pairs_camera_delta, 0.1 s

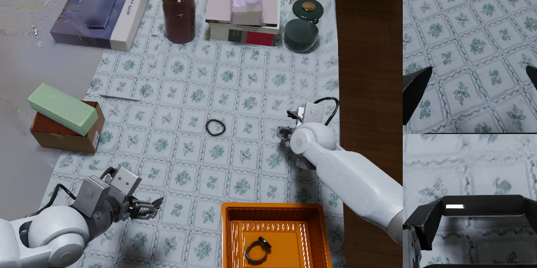R 287 -1 1146, 12 -7 99, 98 17 -11, 80. L -131 129 902, 39 -15 91, 84 47 -28, 98. Camera 1015, 0 -51 -86

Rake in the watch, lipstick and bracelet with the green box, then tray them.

R: position x=-24 y=+17 z=-45 rotation rx=+0.1 ry=-1.7 rz=-1.9 grip=-10 | L: rotation rx=+0.0 ry=-0.1 rz=+0.0 grip=+1
